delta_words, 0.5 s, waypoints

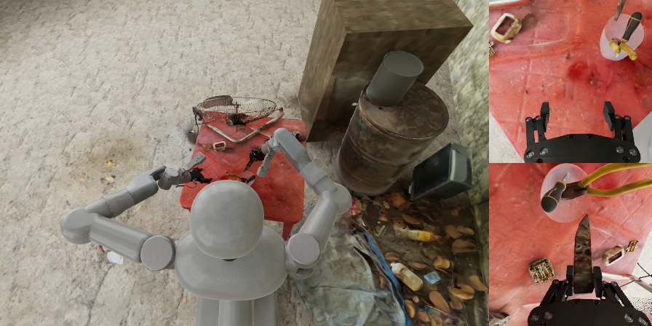R 46 1135 673, -41 90 16, -90 -43 10, 24. L -209 1147 583, 48 74 46, 69 0 -73, 69. Camera 1324, 0 87 50, 100 0 0

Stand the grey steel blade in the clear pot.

R left 6 down 11 away 1 tipaway 2 ccw 4 tipright 3 close 24 L right 0 tipaway 0 open 1
